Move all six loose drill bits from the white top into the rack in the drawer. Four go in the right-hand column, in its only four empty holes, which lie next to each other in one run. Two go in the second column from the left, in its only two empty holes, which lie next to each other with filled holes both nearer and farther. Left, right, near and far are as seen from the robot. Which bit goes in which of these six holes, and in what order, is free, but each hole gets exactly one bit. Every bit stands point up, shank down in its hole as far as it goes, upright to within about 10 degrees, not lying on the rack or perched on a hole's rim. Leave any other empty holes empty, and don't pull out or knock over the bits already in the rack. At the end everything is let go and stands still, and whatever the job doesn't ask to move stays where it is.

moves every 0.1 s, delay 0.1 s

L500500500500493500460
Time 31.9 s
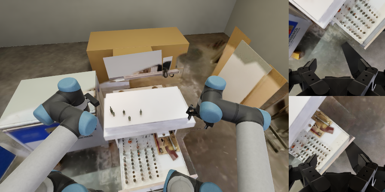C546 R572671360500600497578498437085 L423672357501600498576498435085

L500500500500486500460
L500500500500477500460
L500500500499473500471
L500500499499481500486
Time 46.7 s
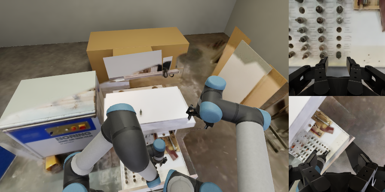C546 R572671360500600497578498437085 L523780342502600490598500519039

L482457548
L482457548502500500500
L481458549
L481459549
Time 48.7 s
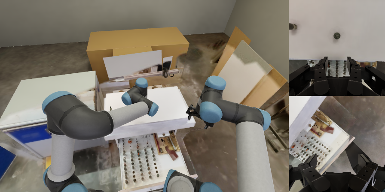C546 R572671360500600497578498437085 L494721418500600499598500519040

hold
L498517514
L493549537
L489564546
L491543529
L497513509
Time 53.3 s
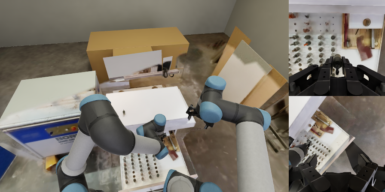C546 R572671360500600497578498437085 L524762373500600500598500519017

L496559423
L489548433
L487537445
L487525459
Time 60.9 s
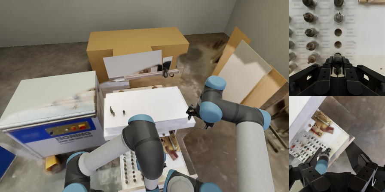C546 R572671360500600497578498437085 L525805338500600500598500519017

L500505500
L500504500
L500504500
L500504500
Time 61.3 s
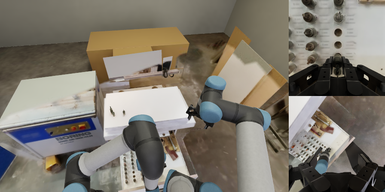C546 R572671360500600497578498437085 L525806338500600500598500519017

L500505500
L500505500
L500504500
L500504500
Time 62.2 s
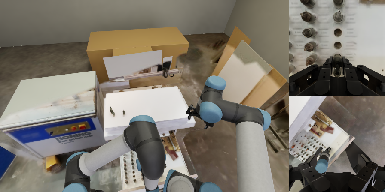C546 R572671360500600497578498437085 L525807339500600500598500519017

L500503500
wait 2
L499499500
L499497500
L500495500
L500496500
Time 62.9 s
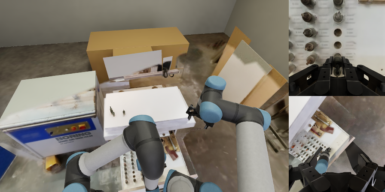C546 R572671360500600497578498437085 L525806339500600500598500519017

L500497500
L500498499
L500498500
hold
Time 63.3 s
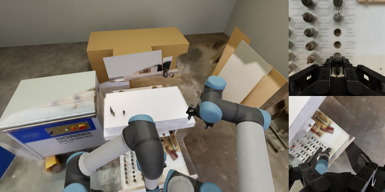C546 R572671360500600497578498437085 L525805339500600500598500519017

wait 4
L500501500
hold
L500502500
L500503500
L500504500
L500504500
L500504500
L501504500
L501504500
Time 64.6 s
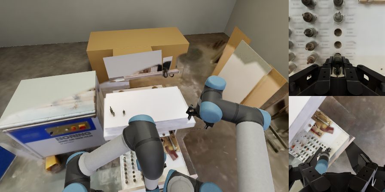C546 R572671360500600497578498437085 L525806338500600500598500519017

L501505500
L500505500
L501504500
L501504500
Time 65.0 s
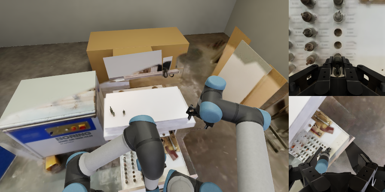C546 R572671360500600497578498437085 L525806338500600500598500519017

L501504500
L500505500
L500504500
L501504500
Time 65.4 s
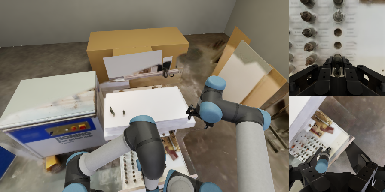C546 R572671360500600497578498437085 L525807338500600500598500519017

L501504500
L501505500
L500505500
L500505500
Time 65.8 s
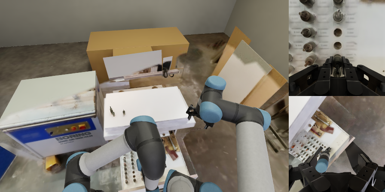C546 R572671360500600497578498437085 L525808338500600500598500519017

L500504500
L501504500
L501504500
L501505500
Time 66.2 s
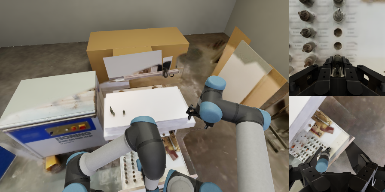C546 R572671360500600497578498437085 L525809338500600500598500519017

L500505500
L500504500
L500504500
L501504500
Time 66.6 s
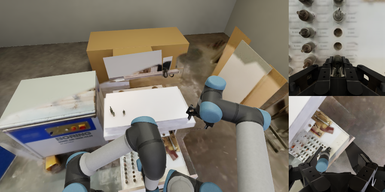C546 R572671360500600497578498437085 L525810338500600500598500519017

L501505500
L501505500
L500504500
L500503500
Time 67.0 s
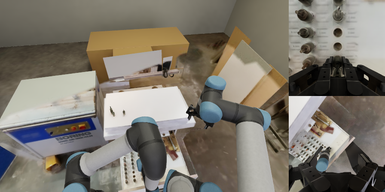C546 R572671360500600497578498437085 L525811338500600500598500519017

L500502500
L500502500
L500502500
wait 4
L500501500500500500514
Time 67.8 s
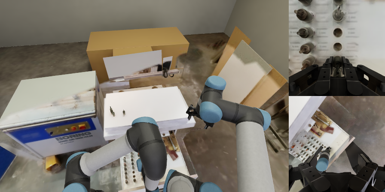C546 R572671360500600497578498437085 L525811339500600500598500519017

L500501500500500500513
L500501500500500500513
L500500500500500500506
hold
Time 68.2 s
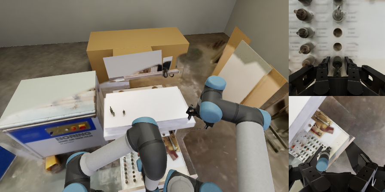C546 R572671360500600497578498437085 L525811339500600500598500519030

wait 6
L500492500
L500483500
L500468500
L500458500
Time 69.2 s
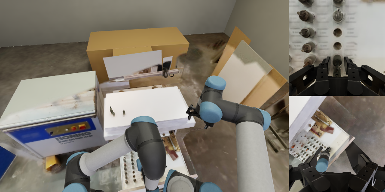C546 R572671360500600497578498437085 L525809339500600500598500519030

L494450506
L488447513
L477451526500500500510
L470457533500500500510
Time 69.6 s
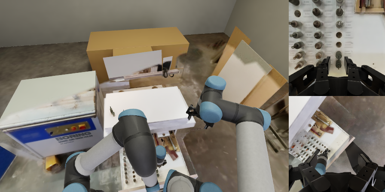C546 R572671360500600497578498437085 L523790342500600500598500519030

L465462539500500500510
L465462539
L465462540
L464463539
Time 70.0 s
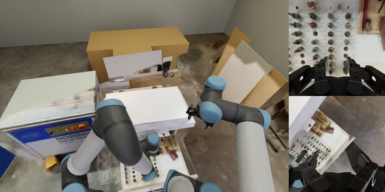C546 R572671360500600497578498437085 L513778354500600500598500519040

L464464539
L465464539
L465463540
L465463540
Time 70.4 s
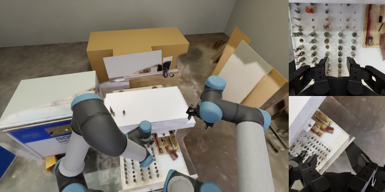C546 R572671360500600497578498437085 L499763370500600500598500519040

L465463541
L466463541
L466463541
L466463540
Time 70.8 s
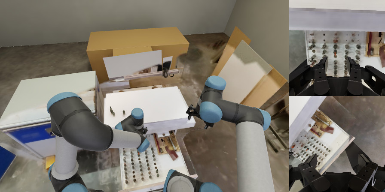C546 R572671360500600497578498437085 L486751385500600500598500519040

L465463540
L465463541
L465463541
L466464541
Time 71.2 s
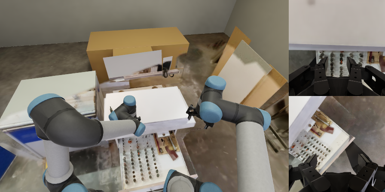C546 R572671360500600497578498437085 L475739398500600500598500519040

L467465538
L469467536
L474473529
L479478524
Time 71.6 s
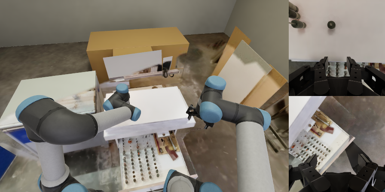C546 R572671360500600497578498437085 L462726413500600500598500519040

L489488513
L495495506
hold
hold
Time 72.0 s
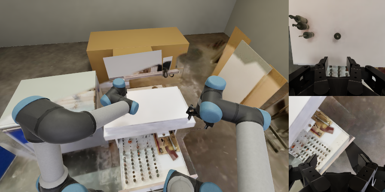C546 R572671360500600497578498437085 L459722418500600500598500519040

L498516513
L493548537
L490563546
L493543530
L498513508
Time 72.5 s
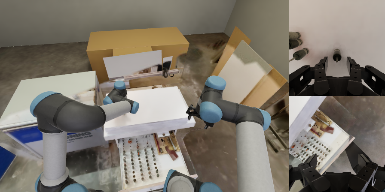C546 R572671360500600497578498437085 L457737429500600500598500519040

hold
hold
hold
L500499500500500500460
L500499500500500500460
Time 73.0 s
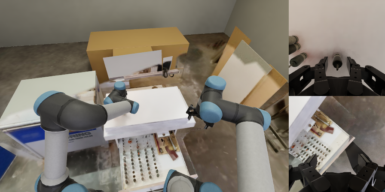C546 R572671360500600497578498437085 L456739430500600500598500519039

L500499500500500500461
L500499500500500500476
L500499500500500500483
L500499500500500500483
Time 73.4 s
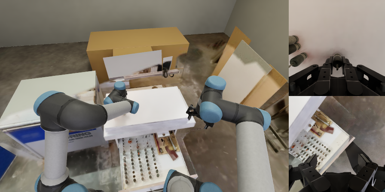C546 R572671360500600497578498437085 L456739430500600500598500519017

L500500501500500500483
L500500501
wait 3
L500492500
L500483500
L503469496
L506461493
L515453483
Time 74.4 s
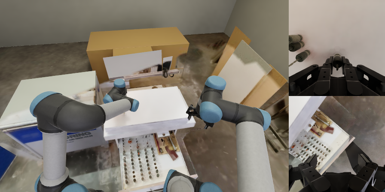C546 R572671360500600497578498437085 L457731429500600499598501519017

L522451475
L529453467
L531457464
L531463463
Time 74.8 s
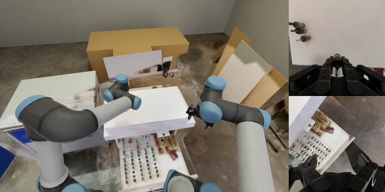C546 R572671360500600497578498437085 L463716422500600500598500519017

L530466464
L524474470
L520480475
L511491485
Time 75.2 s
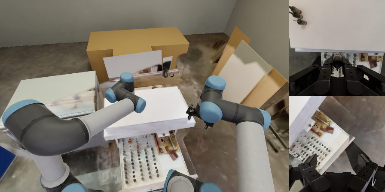C546 R572671360500600497578498437085 L474702409500600500598500519017

L505497492
L500501498
L500501498
hold
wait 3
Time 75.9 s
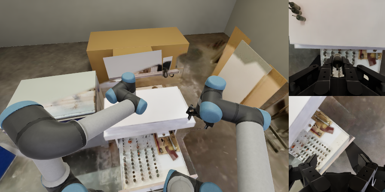C546 R572671360500600497578498437085 L476701406500600500598500519017

L505505499
L518520497
L537541492
L554563484
L565579473
L570591461
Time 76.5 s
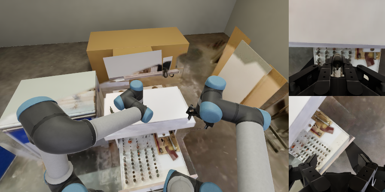C546 R572671360500600497578498437085 L490716402500600500598500519017

L570598448
L564600437
L553598428
L540591424
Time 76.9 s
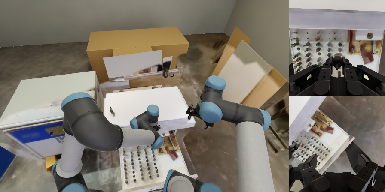C546 R572671360500600497578498437085 L514751382500600500598500519017

L528582424
L517569430
L508556441
L502541455
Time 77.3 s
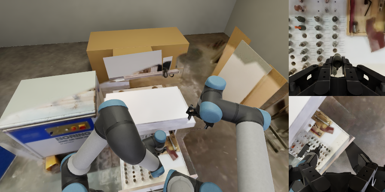C546 R572671360500600497578498437085 L524779355500600500598500519017

L499525472
L498512487
L499504497
L499502500
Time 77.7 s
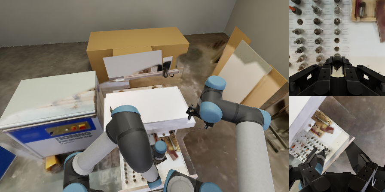C546 R572671360500600497578498437085 L524787346500600500598500519017

L499502500
hold
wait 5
L502518501
L501551500
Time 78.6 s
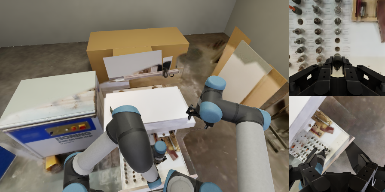C546 R572671360500600497578498437085 L524788346500600500598500519017

L499565500
L498543499
L500513500
hold
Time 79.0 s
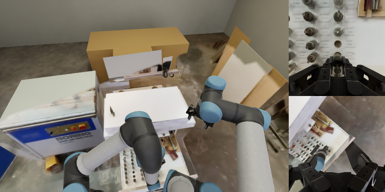C546 R572671360500600497578498437085 L524805346500600500598500519017

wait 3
L500500500
L500501500
L500502500
L500503500
L500503500
L500503500
L500503500
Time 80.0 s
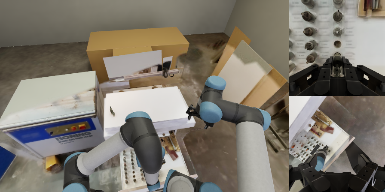C546 R572671360500600497578498437085 L524806346500600500598500519017

L500503500
L500504500
L500503500
L499503500
